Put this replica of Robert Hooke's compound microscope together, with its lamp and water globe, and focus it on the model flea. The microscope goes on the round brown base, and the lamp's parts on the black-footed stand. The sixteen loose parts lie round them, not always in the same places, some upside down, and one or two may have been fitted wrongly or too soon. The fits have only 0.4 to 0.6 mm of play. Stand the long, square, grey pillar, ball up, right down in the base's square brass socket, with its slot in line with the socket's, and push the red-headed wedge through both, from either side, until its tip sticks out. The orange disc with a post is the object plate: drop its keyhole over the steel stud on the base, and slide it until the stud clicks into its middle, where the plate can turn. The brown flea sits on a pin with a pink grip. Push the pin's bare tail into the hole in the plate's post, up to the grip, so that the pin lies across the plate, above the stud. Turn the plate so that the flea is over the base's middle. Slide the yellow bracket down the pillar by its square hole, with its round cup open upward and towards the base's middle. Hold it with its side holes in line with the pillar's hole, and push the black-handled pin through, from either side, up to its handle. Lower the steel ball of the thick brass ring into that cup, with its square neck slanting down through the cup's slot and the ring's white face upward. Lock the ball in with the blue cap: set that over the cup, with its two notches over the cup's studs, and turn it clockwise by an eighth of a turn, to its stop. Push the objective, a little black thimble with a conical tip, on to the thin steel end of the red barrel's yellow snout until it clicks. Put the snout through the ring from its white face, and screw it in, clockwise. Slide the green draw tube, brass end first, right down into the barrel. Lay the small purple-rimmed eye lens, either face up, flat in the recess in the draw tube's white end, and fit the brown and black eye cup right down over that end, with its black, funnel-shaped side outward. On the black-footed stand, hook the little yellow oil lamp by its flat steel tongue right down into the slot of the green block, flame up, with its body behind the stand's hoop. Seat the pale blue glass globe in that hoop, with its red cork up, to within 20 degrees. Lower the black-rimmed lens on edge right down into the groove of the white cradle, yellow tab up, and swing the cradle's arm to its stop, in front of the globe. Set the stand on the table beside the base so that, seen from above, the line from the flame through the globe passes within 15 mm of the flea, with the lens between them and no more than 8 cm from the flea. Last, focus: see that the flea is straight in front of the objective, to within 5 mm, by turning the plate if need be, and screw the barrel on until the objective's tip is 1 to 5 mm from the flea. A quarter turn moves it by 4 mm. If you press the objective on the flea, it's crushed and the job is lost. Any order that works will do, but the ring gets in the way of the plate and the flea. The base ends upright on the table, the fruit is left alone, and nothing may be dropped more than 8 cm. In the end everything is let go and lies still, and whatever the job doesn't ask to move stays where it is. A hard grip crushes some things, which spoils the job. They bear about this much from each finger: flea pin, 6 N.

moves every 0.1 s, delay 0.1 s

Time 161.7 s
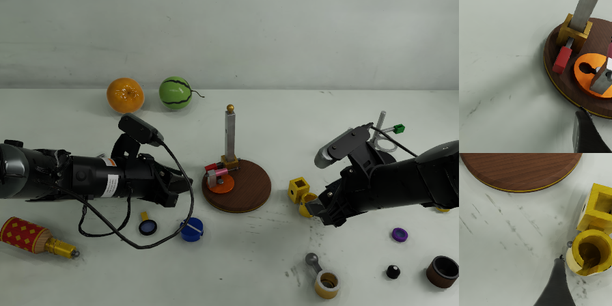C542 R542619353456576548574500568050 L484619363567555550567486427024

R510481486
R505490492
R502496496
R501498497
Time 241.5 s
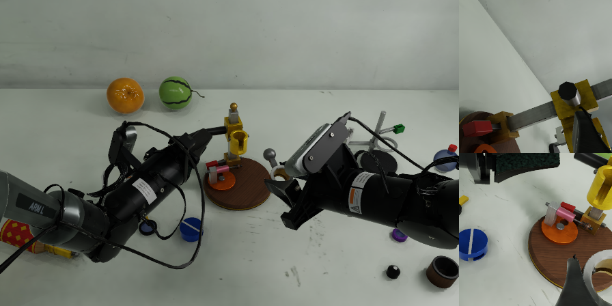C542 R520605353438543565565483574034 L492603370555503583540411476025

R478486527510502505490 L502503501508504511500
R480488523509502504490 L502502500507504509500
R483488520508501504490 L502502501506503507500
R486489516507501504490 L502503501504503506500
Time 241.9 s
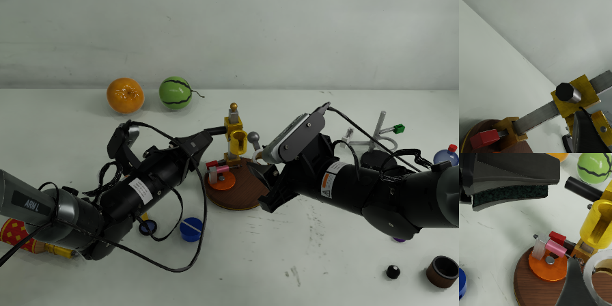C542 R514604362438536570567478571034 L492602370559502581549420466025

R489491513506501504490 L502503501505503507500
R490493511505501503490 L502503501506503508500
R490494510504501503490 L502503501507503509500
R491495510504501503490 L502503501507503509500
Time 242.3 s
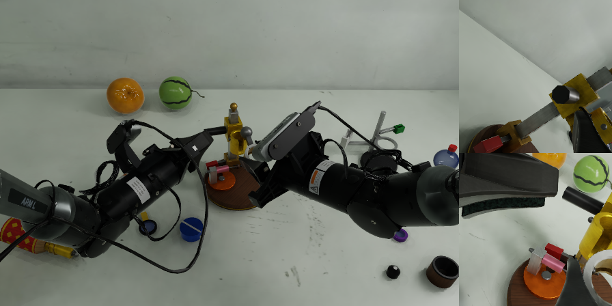C542 R512604364439533572568476569034 L493602370561502579554426461025

R493493507504500503490 L501503501509505512500
R494492505503500503490 L501503501511506515500
R496492504502500502490 L501503501513507517500
R496492504502500502490 L502504500513507518500
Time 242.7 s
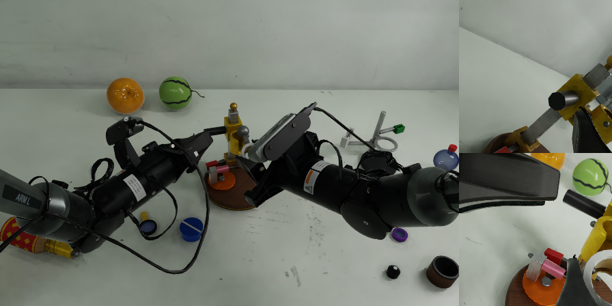C542 R511605365439531572569476569034 L492601370566502575562441448025

R496492504502500502490 L502505500513507519500
R496492504502500502490 L502505500513506519500
R497493503 L501506501513506520500
R498495502 L501505501513506520500
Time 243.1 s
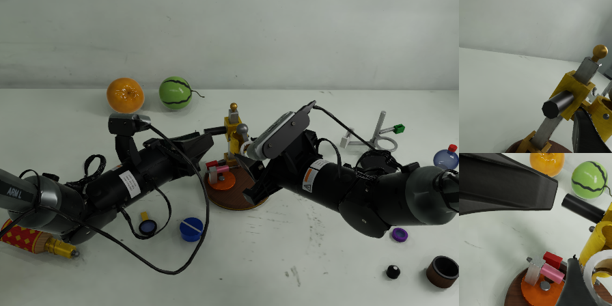C542 R510604366438530573569476568034 L493601370570504571566460437025

R498497501 L501504501513506520500
R499498500 L501503501513506519500
L500501501513506519500
L500500501514506519500
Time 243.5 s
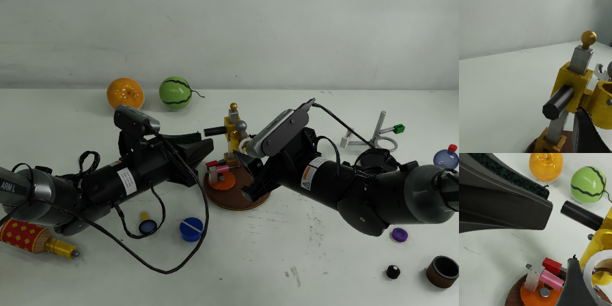C542 R510603366438529573569476568034 L493602369574509566567485427025

L500499502513505518500
L500500502512505517500
L500500502507503511500
L499500502503501506500
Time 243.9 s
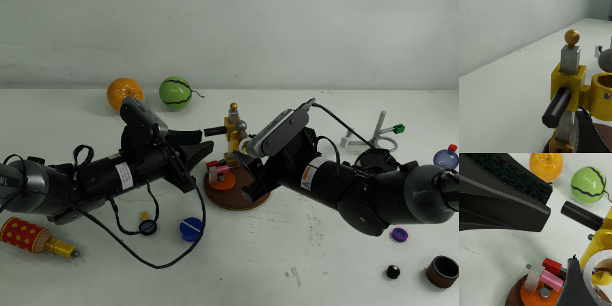C542 R510603366438529573569476568034 L493602369577514563562508422025

L499500502
L499500503
L499500503
L499501503
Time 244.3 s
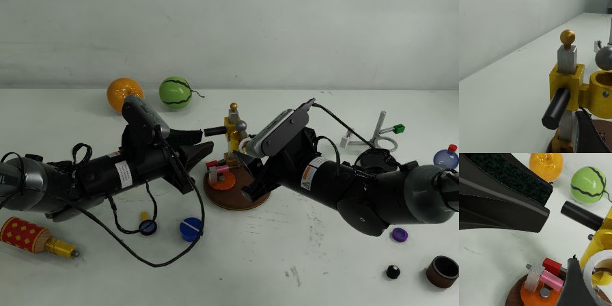C542 R510603366438529573569476568034 L493602369577515562561512422025

L499500502
hold
hold
hold
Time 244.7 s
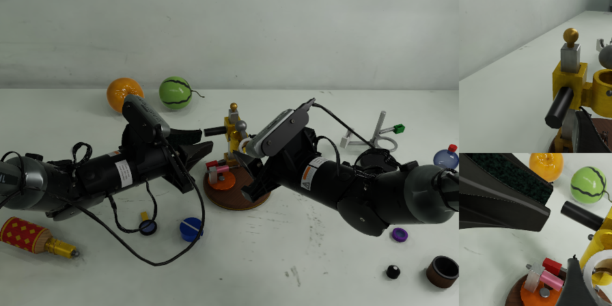C542 R510603366438529573569476568034 L493602369576516563561512422025

hold
R499500499500501501490
R498500498
R497500497500502502490
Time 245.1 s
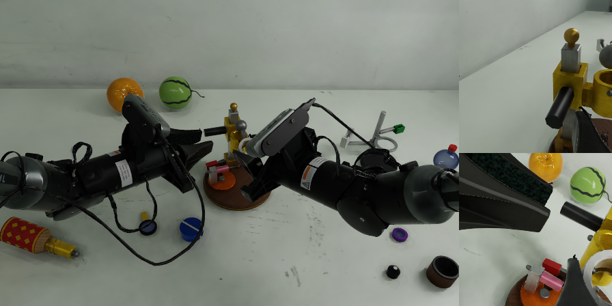C542 R509603366438529573570476568034 L493602369576516563561512422025

R497502497
R498502497
R500502498
R500503499
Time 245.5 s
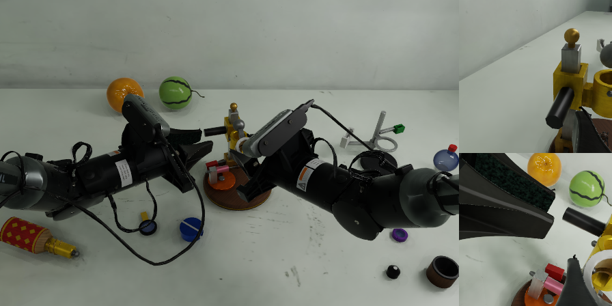C542 R508602366439527574571477567034 L493602369576516563561512422025

R500503499
R501502499
R500502499
R500502499
hold
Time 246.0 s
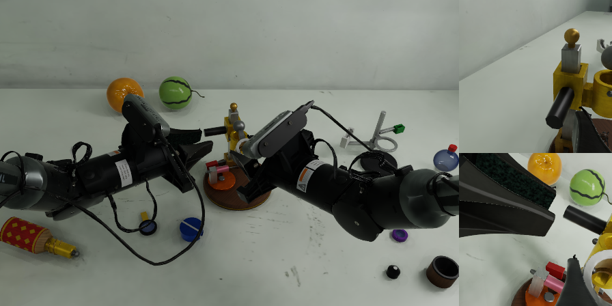C542 R508603366439528574571477567034 L493602369576516563561512422025

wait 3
R500500500501501501490
R500500500
R500502500
R500504500
R500506500
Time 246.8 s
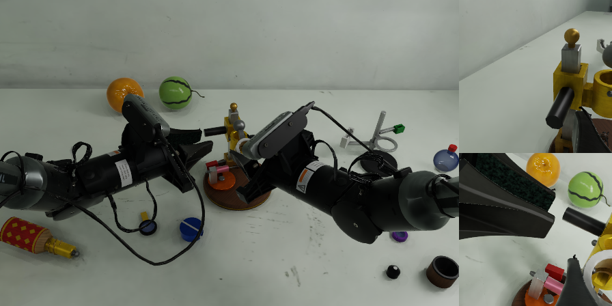C542 R508602365439526575572477566034 L493602369576516563561512422025

R500507500
R500508500
R501510500499500499490
R501510501
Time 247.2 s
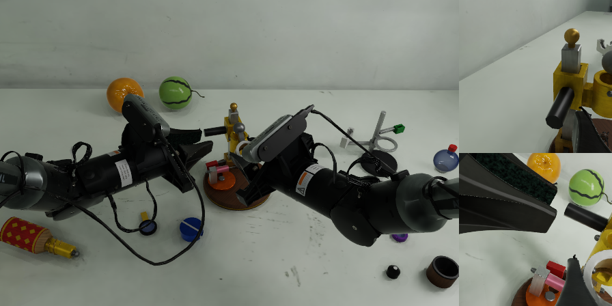C542 R508604365439526575572477566034 L493602369576516563561512422025

R501508501
R501505501
R501502501
R501501501
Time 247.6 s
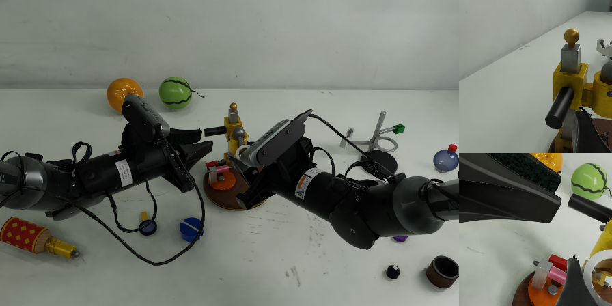C542 R508606365439527575571477566034 L493602369576516563561512422025

R501501501
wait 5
R499503500
R499506500
R499505500
R500506501
